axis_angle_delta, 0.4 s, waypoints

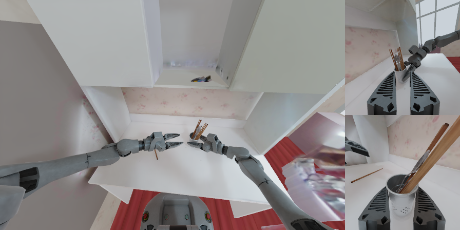R 546 -132 56, 63 68 -37, 73 -68 0, 100. L 465 -18 160, 37 -89 -27, -93 -33 -19, 51. Base. Camera 54 23 699, 78 1 -62, 0 -100 -1

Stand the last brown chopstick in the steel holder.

right position: 0.0 0.0 0.0; gripper: 9.5
left position: -0.3 4.3 -1.7; rotation: 0.72 -0.23 -0.66 24.1; gripper: 4.5
